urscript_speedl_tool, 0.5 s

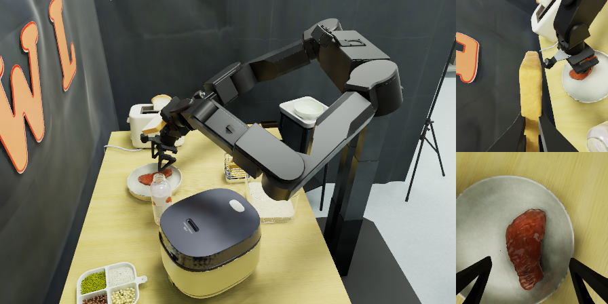R -271 842 1162, -45 88 -19, -40 -1 91, 89. L -190 566 1010, -59 46 66, 57 82 -6, 10. Camera 922, 0 56 83, 100 0 0

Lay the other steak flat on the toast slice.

speedl(in_tool([-0.001, -0.002, -0.001, 0.00, 0.00, 0.00]), a=5) # right
rq_move(25) # right
speedl(in_tool([0.000, 0.000, 0.000, 0.00, 0.00, 0.00]), a=5) # left
rq_move(231) # left
